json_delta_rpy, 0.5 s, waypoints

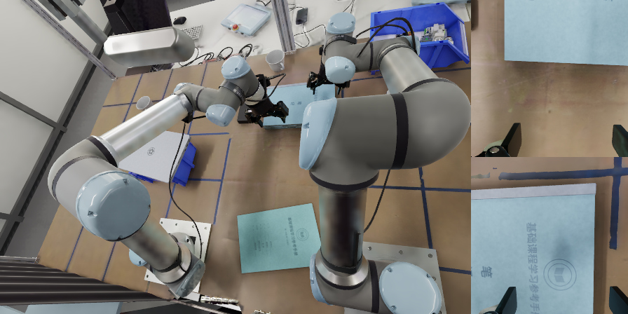R 664 -187 92, 0 16 -99, -1 -99 -16, 88. L 501 -3 147, 1 -15 -99, 6 -99 15, 87. Camera 4 -215 927, 39 37 -84, 15 -93 -34

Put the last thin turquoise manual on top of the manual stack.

{"right": {"rotation": {"roll": 0.0, "pitch": 0.0, "yaw": -0.1}}, "left": {"position": {"x": -261.8, "y": 22.5, "z": 5.9}, "rotation": {"roll": 0.1, "pitch": -0.4, "yaw": 5.9}}}
